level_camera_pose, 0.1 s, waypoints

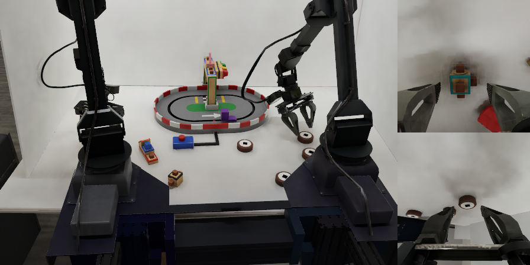R 348 665 1062, 32 87 -37, 76 0 65, 66. L -302 659 996, -1 100 2, 97 2 -24, 65. Camera 713, 0 55 84, 100 0 0
R587666515532587463576500565066 L425665499499600502597502476065

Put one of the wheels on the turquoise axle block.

R587667515532587462576500565067 L424665498499600501597501476065
